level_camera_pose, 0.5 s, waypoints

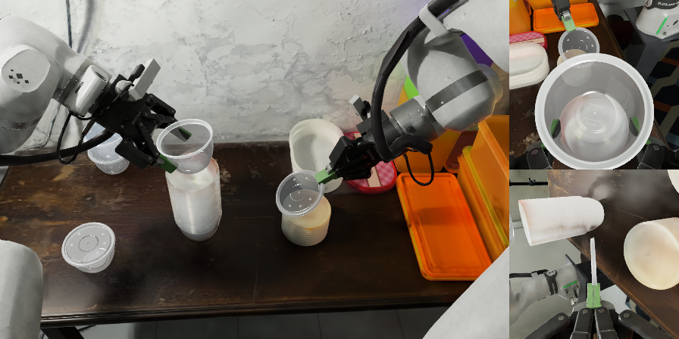R 138 650 565, -83 53 -21, 51 85 11, 1. L -133 575 560, 76 63 -15, -18 -2 -98, 78. Camera 829, 0 74 67, 100 -1 0
R534663391417553479551585511001 L467644390576563485482498402078

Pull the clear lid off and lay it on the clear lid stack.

R539670394416550480549587512000 L467643390577562484479500402045
